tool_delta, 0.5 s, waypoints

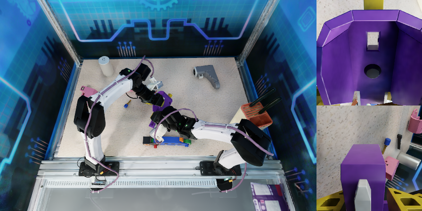R -27 841 399, -63 61 49, -62 -77 17, 35. L -16 794 459, 61 78 -18, 63 -60 -48, 62. Camera 951, -1 87 49, 100 2 0

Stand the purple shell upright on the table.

R500499461500501500502 L501503497499501501486
